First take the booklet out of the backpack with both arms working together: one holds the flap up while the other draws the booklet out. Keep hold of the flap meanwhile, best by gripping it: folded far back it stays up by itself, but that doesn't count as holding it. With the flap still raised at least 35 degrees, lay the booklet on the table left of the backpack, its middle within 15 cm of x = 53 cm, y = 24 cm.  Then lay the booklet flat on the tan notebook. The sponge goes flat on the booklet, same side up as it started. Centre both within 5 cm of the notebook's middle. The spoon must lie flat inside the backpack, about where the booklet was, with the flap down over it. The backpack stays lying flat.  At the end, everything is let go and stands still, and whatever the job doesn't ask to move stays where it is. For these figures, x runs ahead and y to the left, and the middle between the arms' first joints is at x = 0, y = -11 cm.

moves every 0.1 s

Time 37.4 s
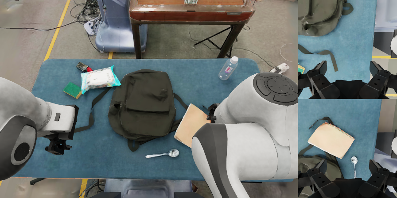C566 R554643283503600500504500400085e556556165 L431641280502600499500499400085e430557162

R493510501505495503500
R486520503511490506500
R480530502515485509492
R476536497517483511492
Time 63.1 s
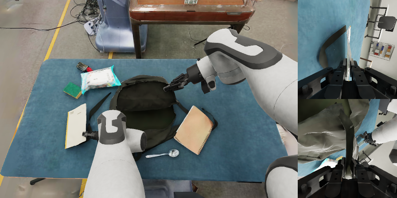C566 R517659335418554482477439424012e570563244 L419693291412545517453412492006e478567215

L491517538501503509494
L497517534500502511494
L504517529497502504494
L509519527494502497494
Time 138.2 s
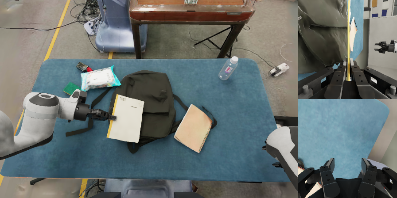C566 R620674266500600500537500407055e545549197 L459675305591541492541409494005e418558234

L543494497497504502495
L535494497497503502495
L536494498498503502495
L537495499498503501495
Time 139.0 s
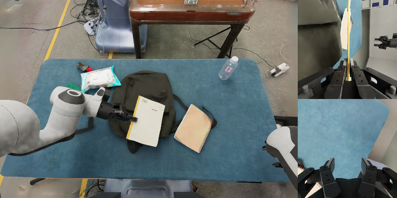C566 R620674266500600500537500407055e545549197 L484674303589542481540409489005e425558235

L543496505497505501495
L536497506497503501495
L538498507497504500495
L540500507497504500495
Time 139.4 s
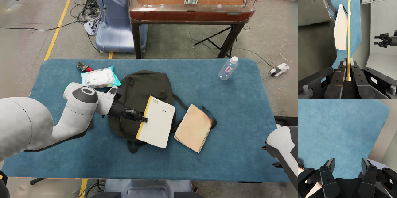C566 R620674266500600500537500407055e545549197 L495673303587542476540409487005e428559237

L544500507497505500495e513509516
L536500507498503500495e512508513
L538502507498504501495
L538503507498504501495
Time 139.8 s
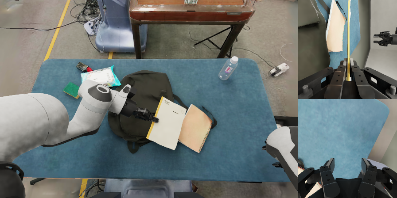C566 R620674266500600500537500407055e545549197 L508674302586542471539409484005e432561240

L541504508498504500495
L545507507499505500495
L548509507499505499495
L547510507499505499495
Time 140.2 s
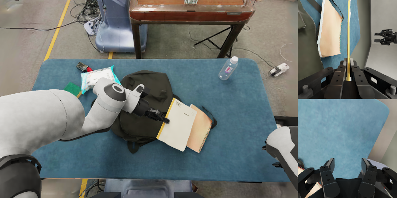C566 R620674266500600500537500407055e545549197 L520676302584542466538410480005e435564245

L546513507499504499495
L546515507500504499495
L542514507500504499495
L543515507500504499495
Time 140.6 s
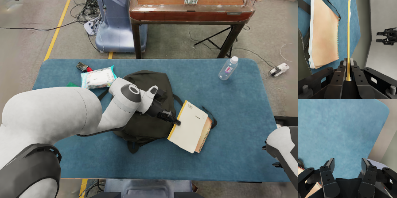C566 R620674266500600500537500407055e545549197 L533680301582542462536410477005e440569251

L544516508501505498495
L540515508501505499495
L532521509501504499495
L522527510501503500495
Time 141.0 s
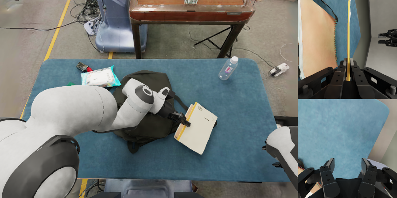C566 R620674266500600500537500407055e545549197 L544685301581542460534409475005e444575257

L511530511501502501495
L504532511502502502495
L500529511503502504495
L498526511505501507495
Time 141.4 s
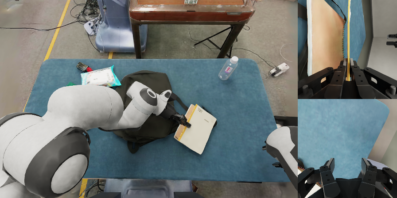C566 R620674266500600500537500407055e545549197 L546695302580544460536411474005e446581261

L499521510507501510514
L499517509508501512500
L493513511508500514516
L486510514508499514507
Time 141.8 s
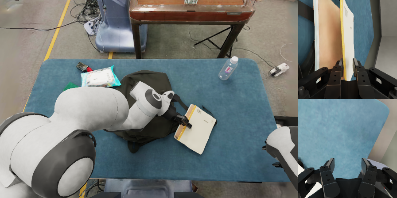C566 R620674266500600500537500407055e545549197 L547699303576553462543416468021e449581260

L478498516507499514500
L472487516506499513500
L466471514505499512500
L464457510504499511500
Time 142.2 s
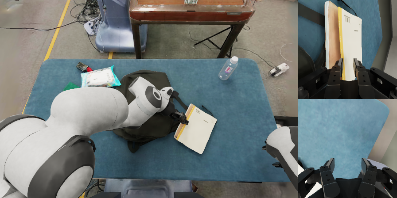C566 R620674266500600500537500407055e545549197 L542697308571562467550422463022e449577257

L458457506502499509500
L452461502500499507500
L446469499499500505500
L454480497498500504500
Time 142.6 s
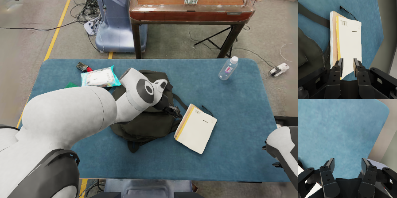C566 R620674266500600500537500407055e545549197 L532687312569566470554426460022e446569250

L453482497497500503500
L453482497497501503500
L450480498498501502500
L456482498498501502500
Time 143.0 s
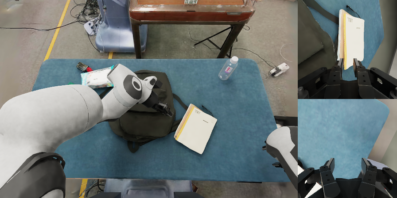C566 R620674266500600500537500407055e545549197 L520683314568567470556426462022e442566247

L455480498
L453480498499502502500
L449479498499503501500
L456481497
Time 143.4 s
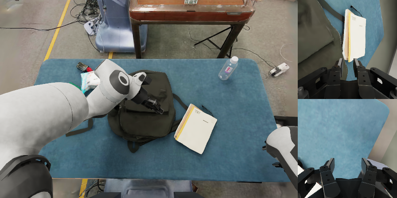C566 R620674266500600500537500407055e545549197 L509679316568567470556426463022e438564244

L455481497
L453481497
L451480498
L457482497
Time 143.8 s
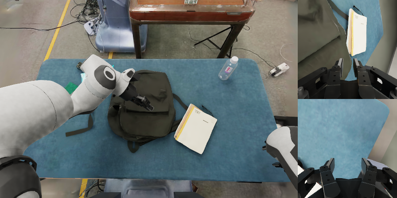C566 R620674266500600500537500407055e545549197 L497675318568567470556426462022e435562242

L460483497
L466485496
L470486495
L473487496
